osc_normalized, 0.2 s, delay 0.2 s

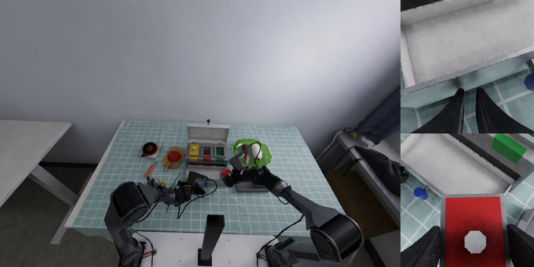R 300 -115 148, 43 35 -83, 63 -78 0, 60. L 304 59 42, 62 -23 -75, -35 -94 -1, 11. Camera -110 38 865, 70 0 -71, 2 -100 2

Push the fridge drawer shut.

[0.000, 0.000, 0.000, 0.000, 0.000, 0.000, -0.07, 0.091, -0.001, 0.001, 0.000, 0.000, 0.000, 0.80]
